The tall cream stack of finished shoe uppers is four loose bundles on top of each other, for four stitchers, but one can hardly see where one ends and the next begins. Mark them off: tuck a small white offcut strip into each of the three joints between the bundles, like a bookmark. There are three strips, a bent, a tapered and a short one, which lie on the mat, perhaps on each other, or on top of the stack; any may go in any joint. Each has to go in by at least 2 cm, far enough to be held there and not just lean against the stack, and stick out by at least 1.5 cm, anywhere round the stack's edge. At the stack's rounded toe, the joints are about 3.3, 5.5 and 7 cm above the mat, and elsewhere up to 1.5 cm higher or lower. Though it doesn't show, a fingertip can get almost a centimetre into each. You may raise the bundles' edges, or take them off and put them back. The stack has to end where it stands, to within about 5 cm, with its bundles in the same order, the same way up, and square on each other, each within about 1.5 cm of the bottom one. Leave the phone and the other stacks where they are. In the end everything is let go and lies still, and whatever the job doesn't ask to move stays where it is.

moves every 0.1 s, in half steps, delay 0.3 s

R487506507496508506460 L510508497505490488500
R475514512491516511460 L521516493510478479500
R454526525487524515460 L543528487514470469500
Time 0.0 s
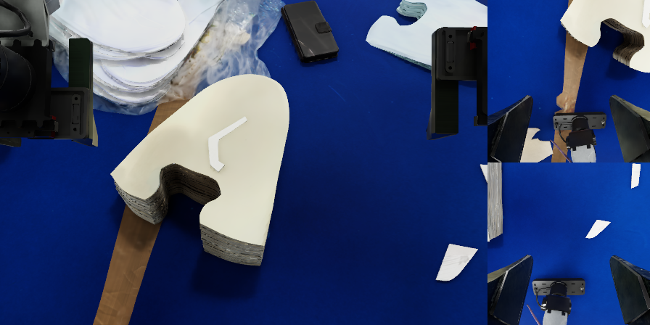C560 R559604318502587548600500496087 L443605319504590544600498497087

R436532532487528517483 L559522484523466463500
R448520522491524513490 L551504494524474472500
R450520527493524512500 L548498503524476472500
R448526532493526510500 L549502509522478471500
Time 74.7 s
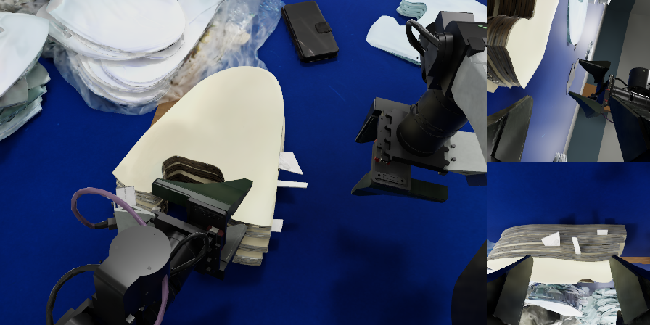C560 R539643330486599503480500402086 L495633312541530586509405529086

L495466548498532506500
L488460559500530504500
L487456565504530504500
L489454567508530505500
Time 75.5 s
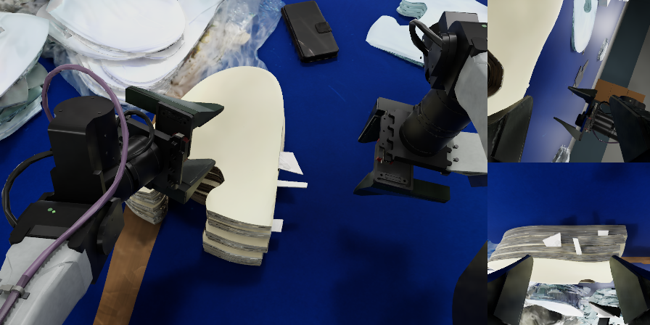C560 R540643330486599503479500402086 L485626336546544577519410539086

L481484571506528504500
L481490573504526504500
L481494573504526502500
L481498571502526502500
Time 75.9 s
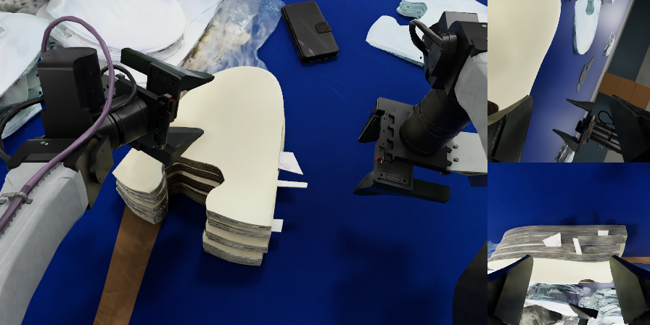C560 R540643330486599503479500402086 L481627349551546573525411539086

L479502569502524502500
L479506569502524502500
L481512569500524500500
L483516569500524500500
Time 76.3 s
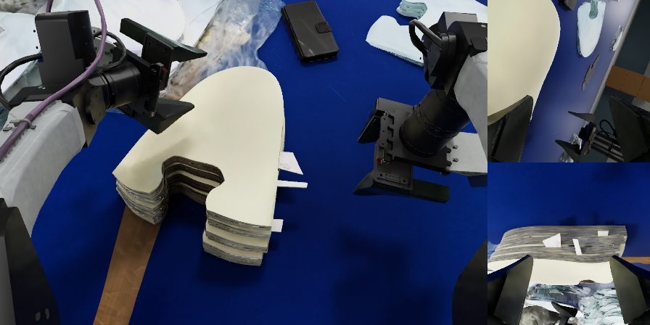C560 R540644330486599502479499402086 L477629363555549568530413538086

L483520567498524500500
L488524563498524500500
L494528562496524498500
L498532558496524498500
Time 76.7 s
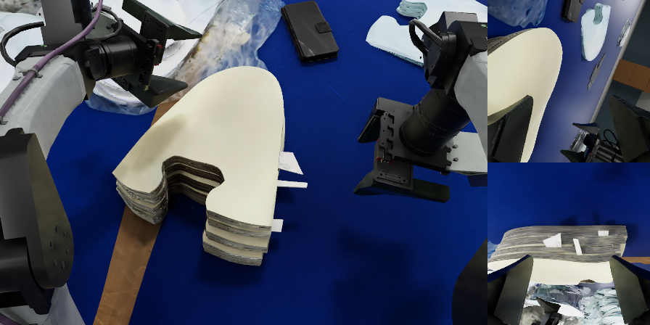C560 R540643330486599502479500402086 L474633377559551563535414537086

L510542553494524498500
L523546546494524498500
L533550538492522495500
L550552526492524495500
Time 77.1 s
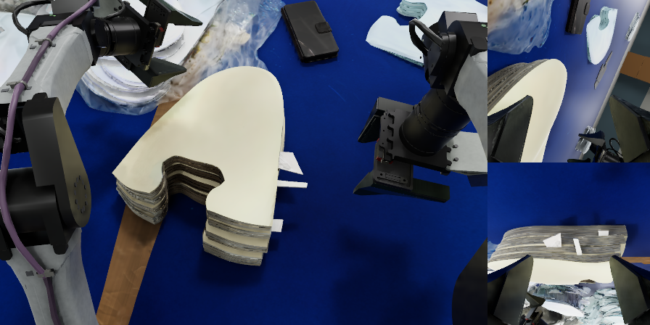C560 R540643330486599502479500402086 L473638389562553559540415535086

L565548513492524495500
L566540503492524493500
L552526496494520494500
L538520495496516494500
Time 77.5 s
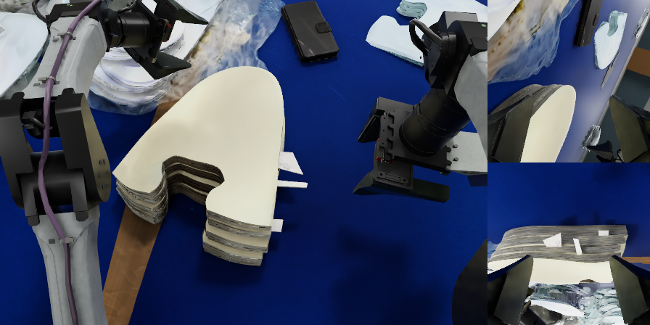C560 R540643330486599503479500402086 L475648400564555554544416534086

L528516494496512494500
L528514498498510494500
L528514498498510494500
L528514496498508494500
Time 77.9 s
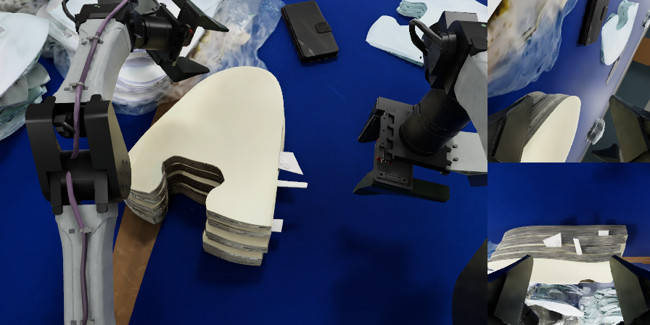C560 R540643330486599503479500402086 L483654402567556548546417533086

L522510498498506494500
L520510497498506494500
L518514501498504494500
L520518503498504494500
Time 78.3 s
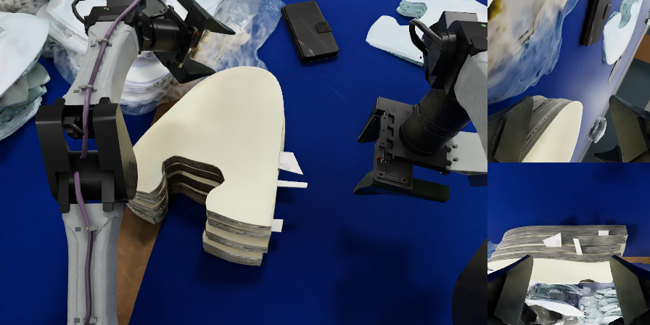C560 R540643330486599503479500402086 L486656402568556547547417532086

L518516505500504494500
L514510505500504494500
L510502507504504494500
L507496509504504494500
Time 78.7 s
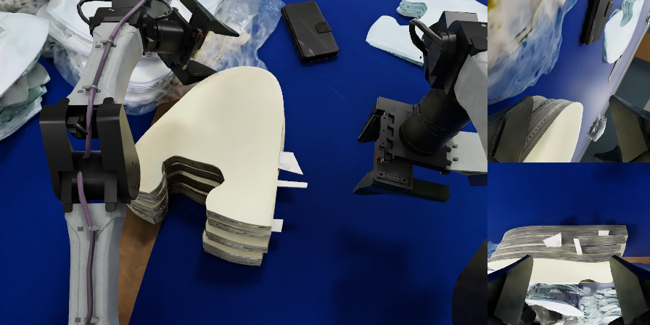C560 R540643330486599503479500402086 L487657402568557546546418533086

L505494508504504494500
L506494506504504494500
L506498500500504494500
L506498496500504494500
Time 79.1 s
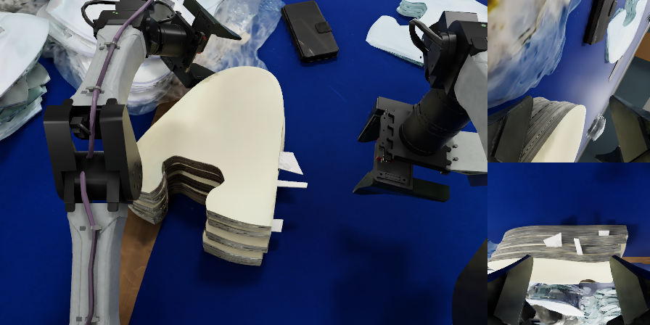C560 R540643330486599503479500402086 L488659402569557545546418533086

L504498496
L504498498
hold
hold
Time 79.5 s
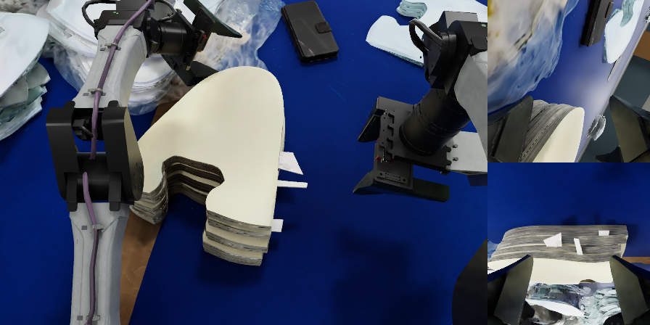C560 R540643330486599503479500402086 L489659403570555545546417532086

hold
hold
L498504500
L498504498
